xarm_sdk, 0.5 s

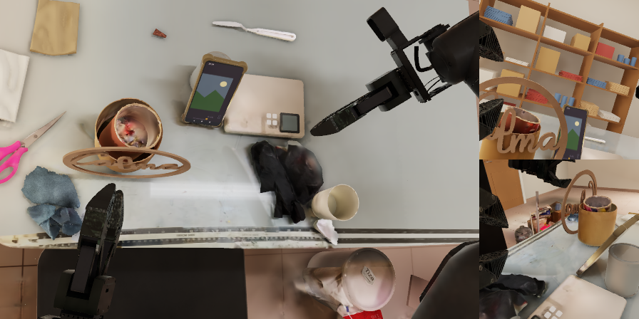R 314 -204 151, -44 74 -51, 26 -44 -86, 30. L 215 149 195, 97 -25 -2, -9 -27 -96, 50. Camera 150 200 866, 15 -34 -93, -5 -94 33
right.set_servo_cartesian([313.8, -204.0, 150.9, -120.7, 0.3, 30.5])
right.set_gripper_position(274)
left.set_servo_cartesian([214.5, 148.7, 195.3, -91.0, -16.3, -104.1])
left.set_gripper_position(450)

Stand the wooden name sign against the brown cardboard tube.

right.set_servo_cartesian([314.1, -203.8, 151.2, -120.7, 0.4, 30.5])
right.set_gripper_position(284)
left.set_servo_cartesian([194.1, 152.6, 196.5, -91.0, -16.4, -104.0])
left.set_gripper_position(508)
